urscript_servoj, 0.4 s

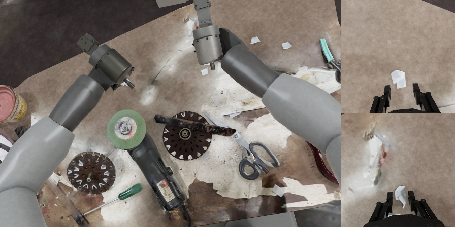R joints 48 4 -52 -53 86 43 -55, 599 -47 22, 47 0 -88, 0 -100 0, 28. L joints -64 32 80 -71 -136 8 74, 547 229 44, 31 22 -93, 59 -81 1, 40. Camera 158 -47 850, 29 17 -94, -16 -96 -22
servoj([0.8461, 0.0633, -0.9137, -0.9287, 1.4960, 0.7537, -0.9643]) # right
rq_move(158) # right
servoj([-1.1123, 0.5549, 1.3883, -1.2440, -2.3727, 0.1450, 1.2899]) # left
rq_move(115) # left

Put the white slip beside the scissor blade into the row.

servoj([0.7926, 0.3185, -0.8881, -1.2075, 1.5477, 0.9337, -0.9071]) # right
rq_move(135) # right
servoj([-1.0883, 0.5296, 1.4068, -1.1571, -2.3460, 0.1672, 1.2186]) # left
rq_move(113) # left
